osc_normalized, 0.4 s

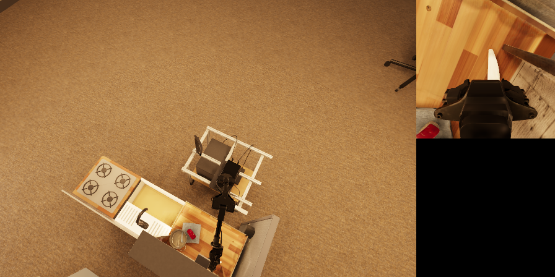R 389 118 54, 1 2 -100, 90 44 2, 46. Camera 331 63 1338, -39 -21 -90, -47 88 0

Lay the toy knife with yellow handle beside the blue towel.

[0.003, 0.052, -0.040, -0.009, 0.011, 0.011, -1.00]
